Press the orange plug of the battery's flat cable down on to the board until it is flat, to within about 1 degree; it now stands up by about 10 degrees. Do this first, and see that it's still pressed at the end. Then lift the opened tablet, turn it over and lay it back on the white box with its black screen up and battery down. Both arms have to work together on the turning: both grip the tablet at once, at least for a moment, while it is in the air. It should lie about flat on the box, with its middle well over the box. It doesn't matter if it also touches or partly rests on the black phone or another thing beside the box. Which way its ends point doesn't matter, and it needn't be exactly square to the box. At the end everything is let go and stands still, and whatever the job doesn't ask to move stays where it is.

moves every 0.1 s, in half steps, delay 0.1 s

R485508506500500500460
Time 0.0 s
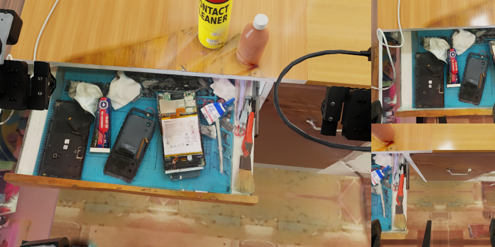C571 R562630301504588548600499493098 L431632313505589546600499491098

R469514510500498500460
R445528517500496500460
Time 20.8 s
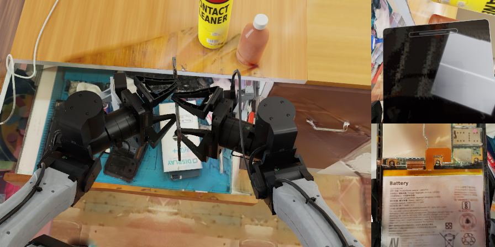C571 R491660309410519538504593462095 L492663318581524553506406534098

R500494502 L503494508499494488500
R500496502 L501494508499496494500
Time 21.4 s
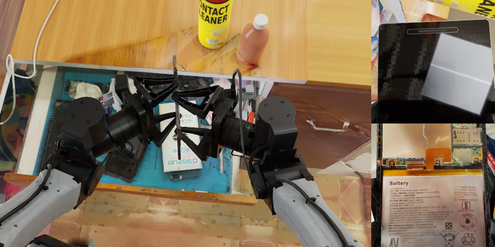C571 R491660309410518539503593464095 L493662318582519555500406533095

L498502504498498500460
hold
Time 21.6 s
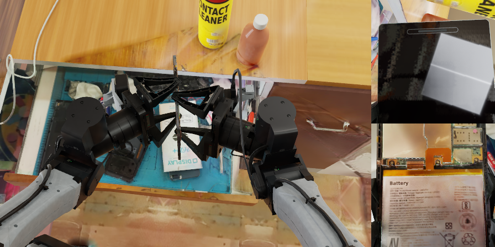C571 R491660309410518539503593464095 L493662318582519555500406533095

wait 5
R500500500502498500514
R500498500502498500505
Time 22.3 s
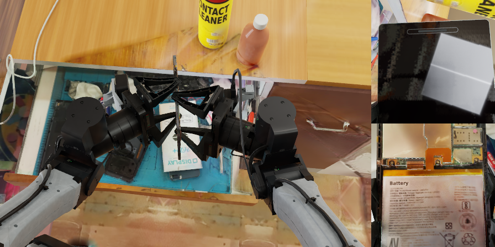C571 R491660309410518539503593464095 L493662318582519555500406533095

R500498498
R500502498
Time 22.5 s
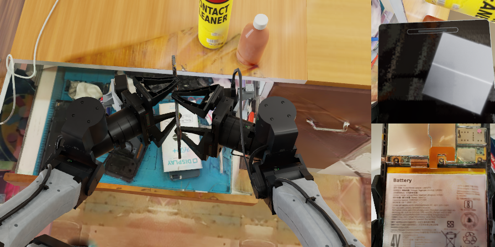C571 R491659309410518539503594465098 L493662319581519556498407535095

R498502498
R500502498
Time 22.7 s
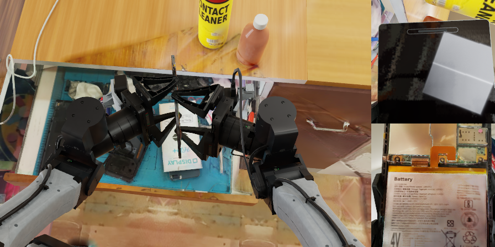C571 R491659309410518539503594465098 L493662319581519556498407536095

R516500498
R532498500
R560496505499500496500 L502500498503502506490
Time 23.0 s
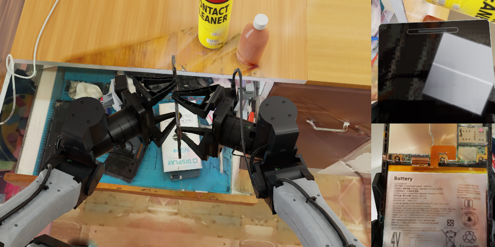C571 R492659309409517538503594466098 L493662319581519555498407535095

R579494510499502490500 L500502500503502510490
R580492508502502486500 L500502500501502512490
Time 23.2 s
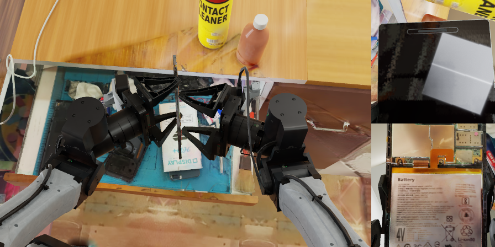C571 R497657311409516538503594467098 L493663318581521555500407536095

R574512491493496479500 L501484504506502515490
R571540477481492475500 L503464508514504520490
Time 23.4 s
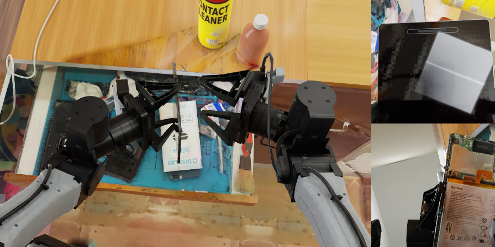C571 R505651315411515542506597477098 L492668317580528553506409540095

R570550472477492475500 L504450513518504520490
R574556469475492471500 L503448510521508529490
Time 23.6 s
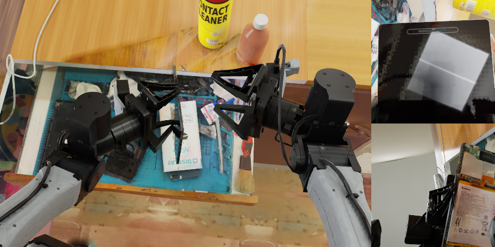C571 R511648316412519543512597481098 L492670318578534552512410541095

R573564463472490466500 L505454505520510535490
R557562459471490470500 L504464502517512542490
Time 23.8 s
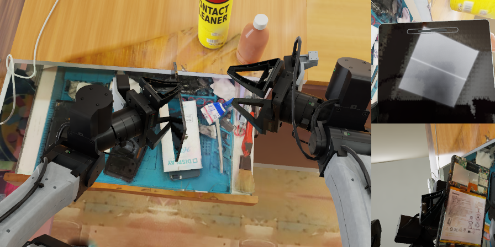C571 R518648318414525543520597484098 L492668319576540551521410539095

R538558450471490476500 L502472500516512546490
R515560445468492484500 L500480502514510548490
